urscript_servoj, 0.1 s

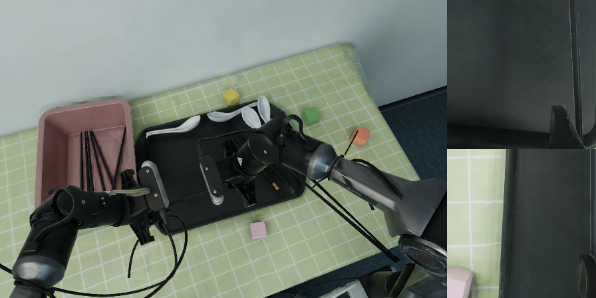R joints 30 108 -80 18 54 -70, 330 -53 105, 7 33 -94, 100 1 8, 6. L joints -15 99 -69 -36 55 94, 328 97 131, 8 -52 -85, -100 0 -10, 31. Camera 154 21 758, 36 -13 -92, -35 -94 0
servoj([0.5250, 1.8813, -1.3876, 0.3112, 0.9444, -1.2295]) # right
rq_move(239) # right
servoj([-0.2549, 1.7361, -1.2083, -0.6316, 0.9516, 1.6357]) # left
rq_move(177) # left

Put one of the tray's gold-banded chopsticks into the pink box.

servoj([0.5246, 1.8715, -1.3834, 0.3135, 0.9406, -1.2338]) # right
rq_move(255) # right
rq_move(179) # left
